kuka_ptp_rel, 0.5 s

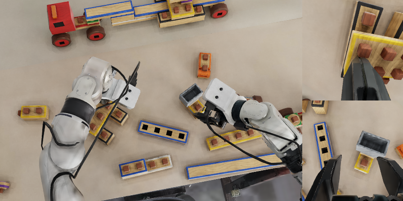R joints -46 -76 30 -14 61 44 30, 317 -129 106, 40 57 -72, 83 -56 1, 47. L joints -99 28 -101 54 -20 -4 -79, 366 107 65, -2 3 -100, -89 45 4, 0. Camera 70 17 929, 31 -3 -95, -10 -100 0

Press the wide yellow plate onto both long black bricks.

R: GRIP(47.5)
L: PTP_REL {A1 0.30, A2 -1.00, A3 -3.78, A4 1.60, A5 -3.05, A6 -1.46, A7 1.04}
